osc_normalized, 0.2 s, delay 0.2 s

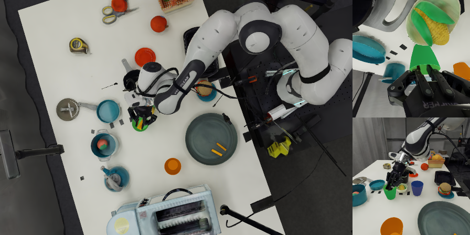R 723 -68 72, 41 49 -77, -76 65 0, 26. Camera 586 53 1369, -3 -8 -100, -95 32 0

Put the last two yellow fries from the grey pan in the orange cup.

[-0.092, 0.064, 0.177, 0.018, 0.099, -0.095, 0.40]
